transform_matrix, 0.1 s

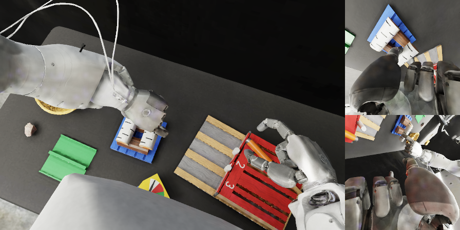R 417 -127 240, 17 72 -67, -98 22 -1, 50, tips -49 -67 197, -47 -128 196, -21 -78 98, -2 -81 93, 17 -87 81. L 427 128 90, 24 -2 -97, 3 -100 3, 36, tips -47 77 196, -45 123 195, -19 78 100, 0 81 94, 19 84 83. Camera 197 -11 842, 34 12 -93, 34 -94 0
right matrix: -0.140 -0.976 0.166 0.417 -0.657 0.217 0.722 -0.127 -0.741 -0.008 -0.671 0.240; gripper: 0.050; thumb: -0.049 -0.067 0.197; index: -0.047 -0.128 0.196; middle: -0.021 -0.078 0.098; ring: -0.002 -0.081 0.093; little: 0.017 -0.087 0.081
left matrix: 0.971 0.033 0.237 0.427 0.039 -0.999 -0.020 0.128 0.236 0.029 -0.971 0.090; gripper: 0.036; thumb: -0.047 0.077 0.196; index: -0.045 0.123 0.195; middle: -0.019 0.078 0.100; ring: 0.000 0.081 0.094; little: 0.019 0.084 0.083

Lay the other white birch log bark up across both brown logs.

right matrix: -0.141 -0.976 0.167 0.417 -0.656 0.218 0.722 -0.127 -0.741 -0.007 -0.671 0.240; gripper: 0.053; index: -0.046 -0.127 0.196
left matrix: 0.971 -0.011 0.238 0.424 -0.012 -1.000 0.004 0.141 0.238 -0.007 -0.971 0.086; gripper: 0.018
